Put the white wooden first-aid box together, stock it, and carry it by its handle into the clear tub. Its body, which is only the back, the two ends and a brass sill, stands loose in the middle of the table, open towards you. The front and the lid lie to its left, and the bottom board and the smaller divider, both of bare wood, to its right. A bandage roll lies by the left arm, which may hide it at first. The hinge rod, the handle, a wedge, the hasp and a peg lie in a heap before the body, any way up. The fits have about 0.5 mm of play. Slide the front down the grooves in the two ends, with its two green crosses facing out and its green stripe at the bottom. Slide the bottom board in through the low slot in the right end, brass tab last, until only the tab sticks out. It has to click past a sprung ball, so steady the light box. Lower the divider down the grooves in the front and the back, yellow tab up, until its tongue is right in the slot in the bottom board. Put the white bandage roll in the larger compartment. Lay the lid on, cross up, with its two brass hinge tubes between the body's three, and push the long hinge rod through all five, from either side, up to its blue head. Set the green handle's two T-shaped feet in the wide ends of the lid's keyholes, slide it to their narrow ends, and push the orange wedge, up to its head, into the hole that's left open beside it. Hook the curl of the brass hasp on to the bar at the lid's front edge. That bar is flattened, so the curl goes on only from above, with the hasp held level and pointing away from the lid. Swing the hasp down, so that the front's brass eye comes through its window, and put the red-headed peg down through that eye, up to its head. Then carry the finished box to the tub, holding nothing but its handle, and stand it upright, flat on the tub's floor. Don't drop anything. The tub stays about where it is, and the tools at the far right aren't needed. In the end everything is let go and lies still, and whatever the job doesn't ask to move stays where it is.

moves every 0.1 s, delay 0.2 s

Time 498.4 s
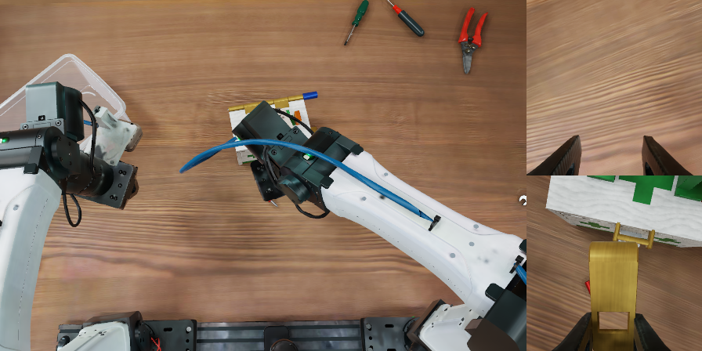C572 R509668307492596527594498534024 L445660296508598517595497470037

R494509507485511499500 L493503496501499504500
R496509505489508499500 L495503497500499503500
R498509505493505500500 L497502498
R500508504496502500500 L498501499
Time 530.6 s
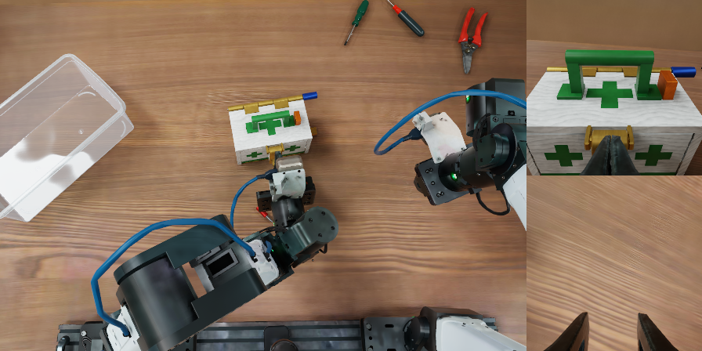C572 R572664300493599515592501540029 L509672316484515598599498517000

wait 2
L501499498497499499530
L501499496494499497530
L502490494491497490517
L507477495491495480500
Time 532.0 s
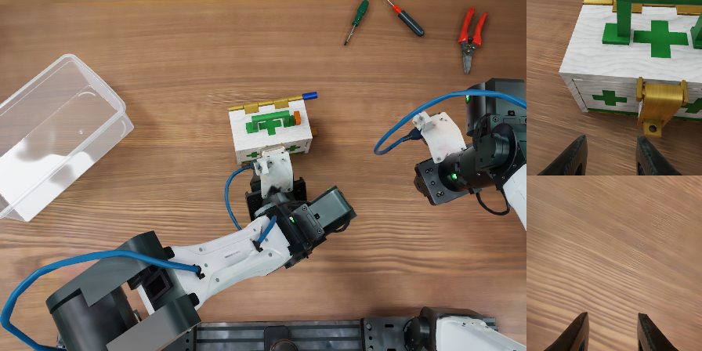C572 R572664300493599515592501540029 L503676308474562574595501532030

L510488494483489476500
L510489492482489477500
L510490491482490478500
L511490491482490479500
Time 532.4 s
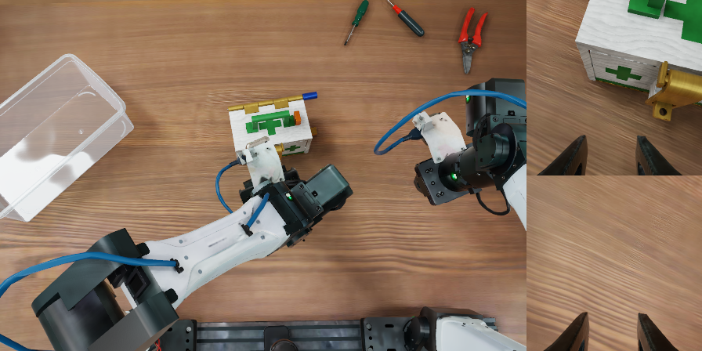C572 R572664300493599515592501540029 L501677305477580555590496544030

L511490491482490480500
L511491491481490480500
L510493491481490481500
L509496490480491481500
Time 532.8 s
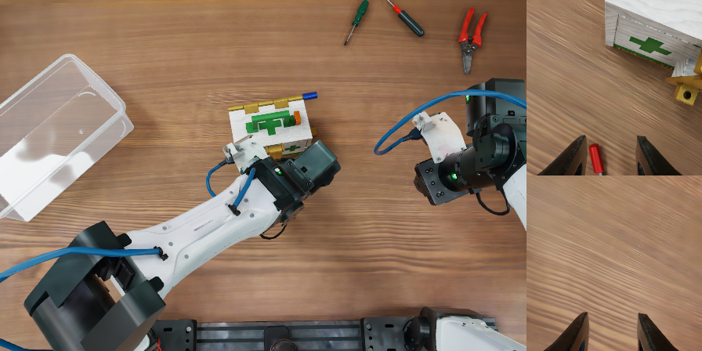C572 R572664300493599515592501540029 L500679301484593533584495554030

L509499490480491482500
L509500490480492484500
L511499493485494487500
L511498495488495489500
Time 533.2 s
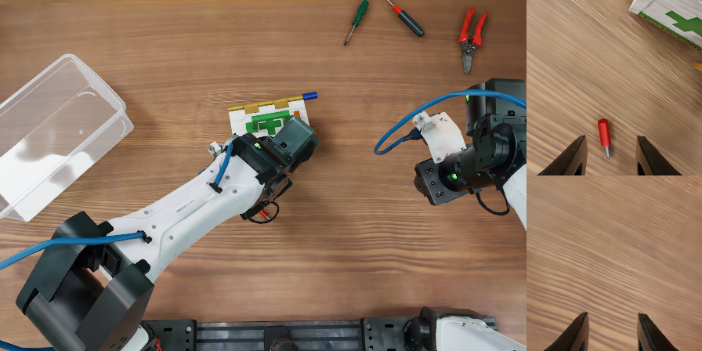C572 R572664300493599515592501540029 L499681297496599510577497563030

L510497496490496490500
L508497497489496491500
L507496498491496492500
L508496499493497492500
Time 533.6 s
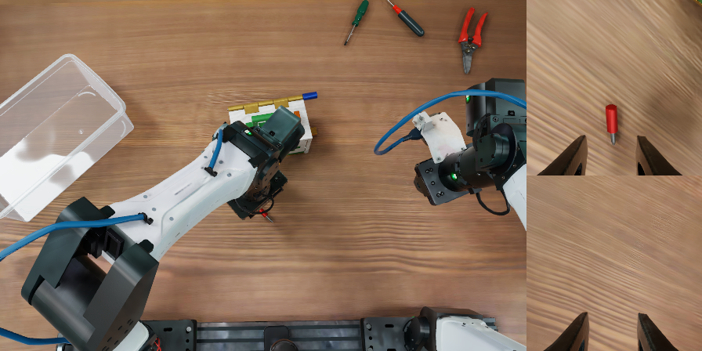C572 R572664300493599515592501540029 L499683295503600497574500568030

L508496499493498492500
L507495500495499494500
L506494501497499496500
L507492503
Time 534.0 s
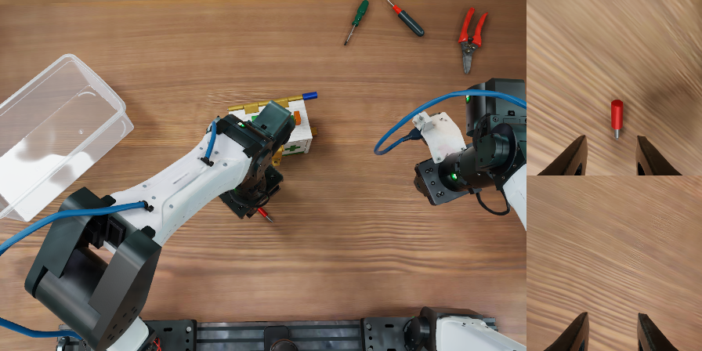C572 R572664300493599515592501540029 L499685293509599489571502570030

L506492504
L505492504
L505492504
L504493504
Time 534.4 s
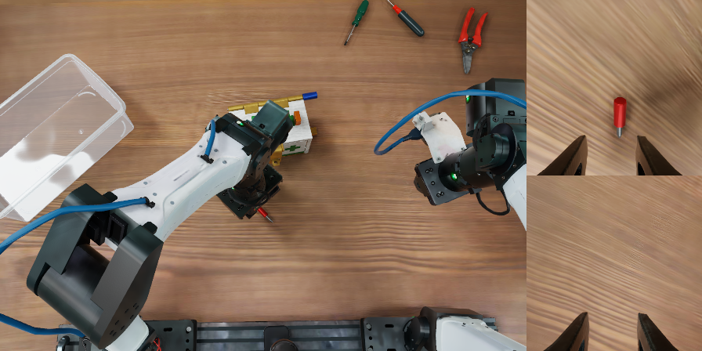C572 R572664300493599515592501540029 L500684293510599487571502570030

L503495503
L501498501
hold
hold
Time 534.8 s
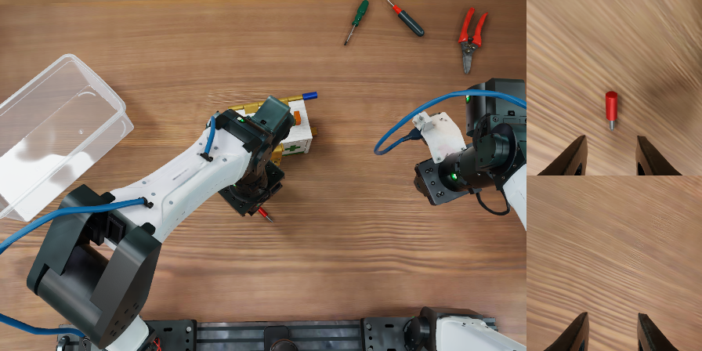C572 R572664300493599515592501540029 L501683294511599488571500570030

hold
L501503499
L502506498500501500500
L502514496
L501521494
L499529490
L497533487497500503500
L497525488497500503500
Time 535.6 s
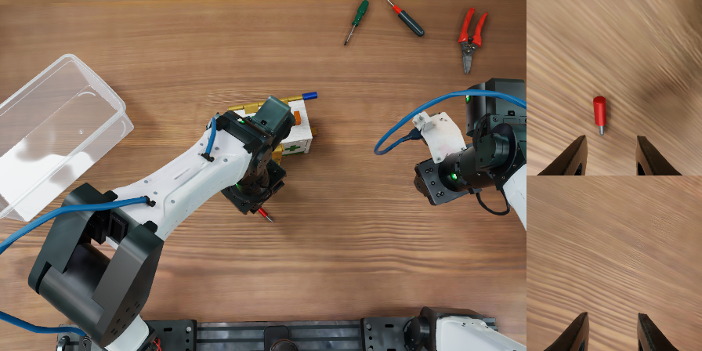C572 R572664300493599515592501540029 L502686295513599490571497570030

L498520488497500503500
L500518489
L500517489
L498515488497501502500
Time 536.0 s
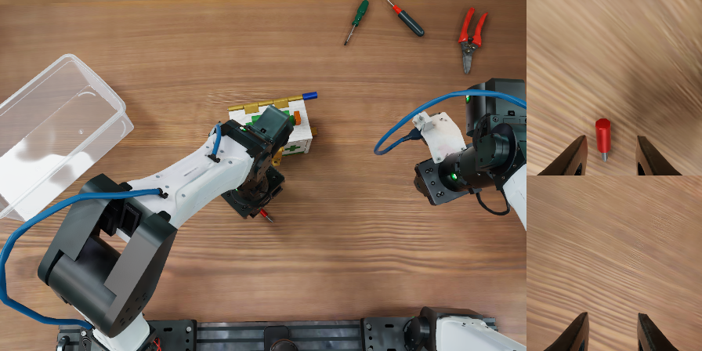C572 R572664300493599515592501540029 L502691295513599490571498570030

L498512489498500502500
L498510490
L498509489498501502500
L498508490498501502500
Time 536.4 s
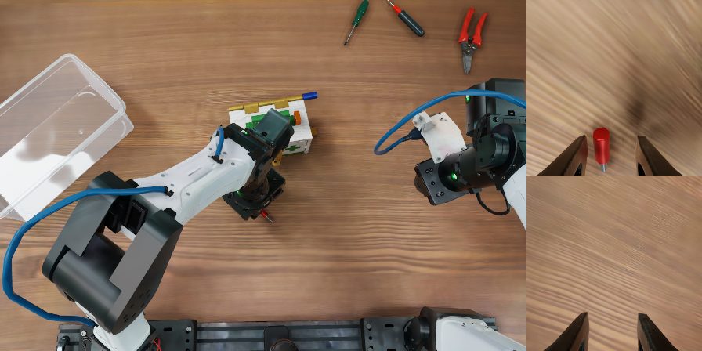C572 R572664300493599515592501540029 L502693295513599490571498570030

L498508490498501502500
L499506492
L500504495
L500502498
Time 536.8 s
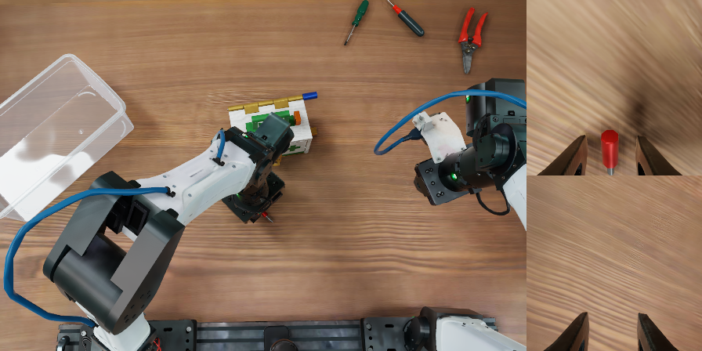C572 R572664300493599515592501540029 L502695293512599488572500570030

L499501500500499501494
L499501500500500501494
L500501500500500500488
L500501499500500500488
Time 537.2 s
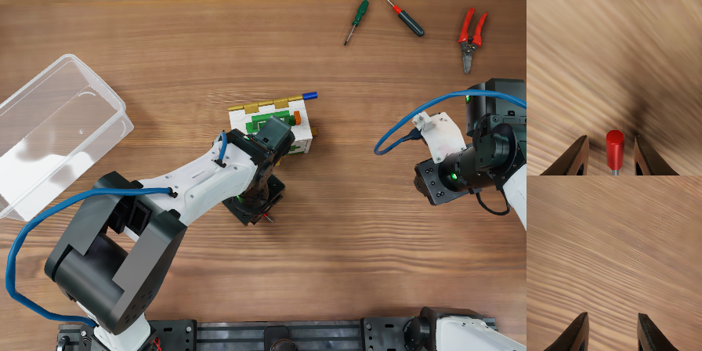C572 R572664300493599515592501540029 L502695292511599488571500570025

L500501499500500500489
L499501499500500500492
L499501499499500500494
L499501499499500500495
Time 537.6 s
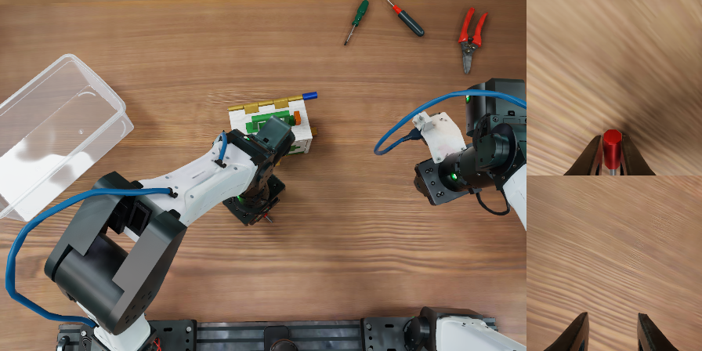C572 R572664300493599515592501540029 L502695292512599488571500570009

L499501499499500501495
L499501500500500501495
L499496500500500501504
L499490499
L500485501
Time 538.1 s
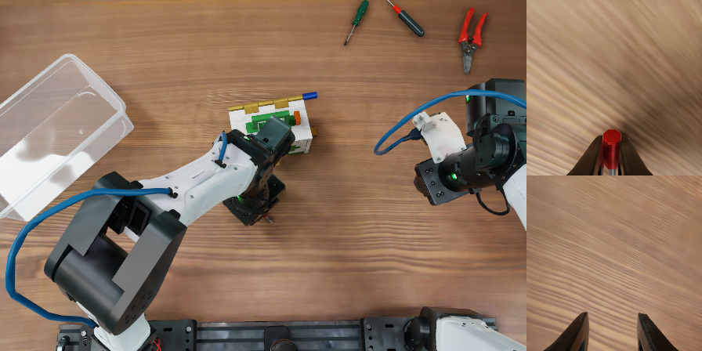C572 R572664300493599515592501540029 L502695292512599488571500570009

L502479502
L505480507503500498500
L508480512505500496500
L509481513506500496500
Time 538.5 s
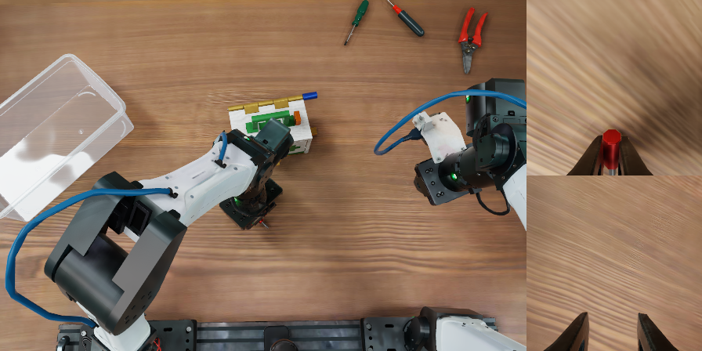C572 R572664300493599515592501540029 L500694289508598483571506570009

L509482512506500496500
L508482512506500496500
L508482512506500496500
L507484510505500496500
L504490507503500498500
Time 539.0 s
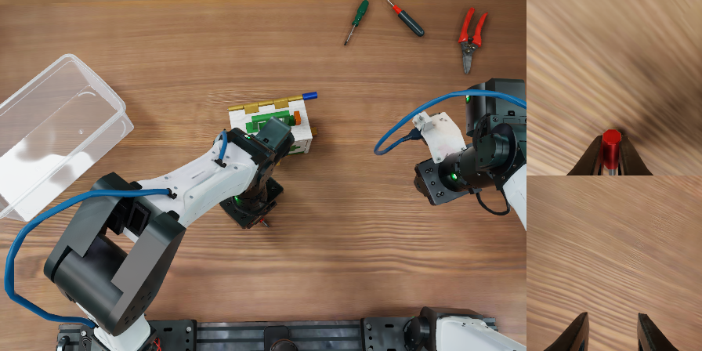C572 R572664300493599515592501540029 L501692291510598485571503570009

L501496503
hold
hold
hold
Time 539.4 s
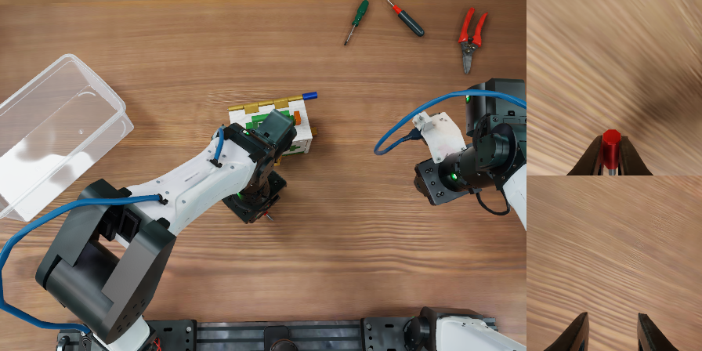C572 R572664300493599515592501540029 L502690292512599488571500570009

L500494502502501501500
L501487503505501502500
L502477506511503505500
L504469509516504507500
L504470512520505509500
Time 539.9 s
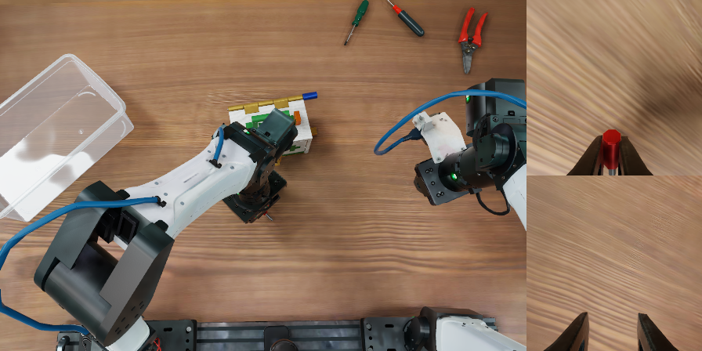C572 R572664300493599515592501540029 L502687292509599491573500569009

L502475514522505511500
L499482514522504513500
L497485515523504514500
L497486517524504513500
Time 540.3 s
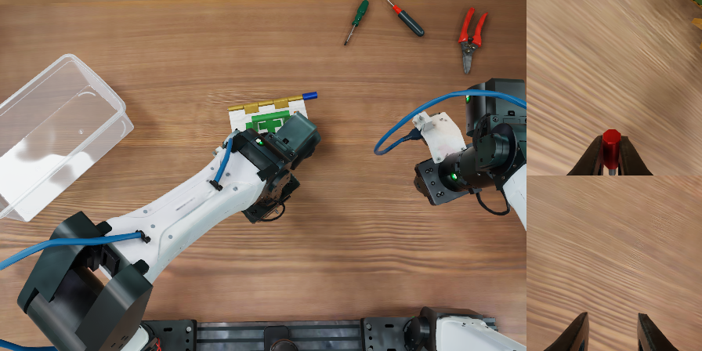C572 R572664300493599515592501540029 L505678295501599511578492562009

L498486518525504513500
L497489517525504513500
L496492515524504514500
L493496513524504515500
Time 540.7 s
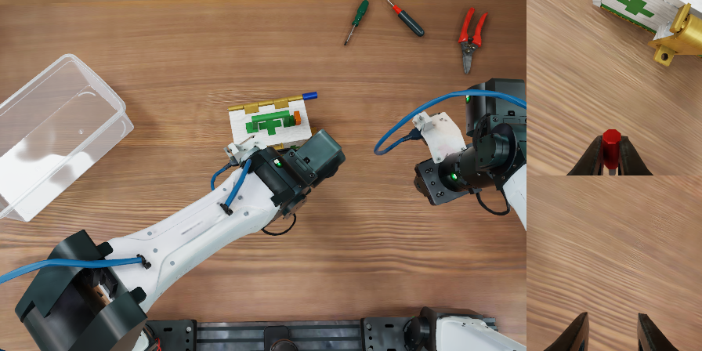C572 R572664300493599515592501540029 L507673299493594534583487554009

L491498512524504516500
L490498512524504517500
L490497512523505518500
L490498512523505518500
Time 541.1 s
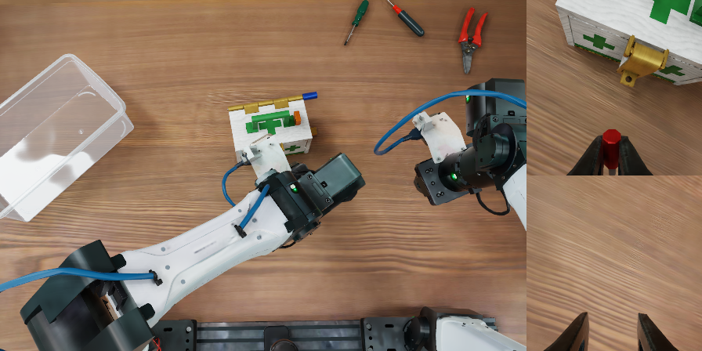C572 R572664300493599515592501540029 L510670303487582556587482546009

L490500511523505519500
L490503510523505521500
L489505510522505522500
L488508509522505524500
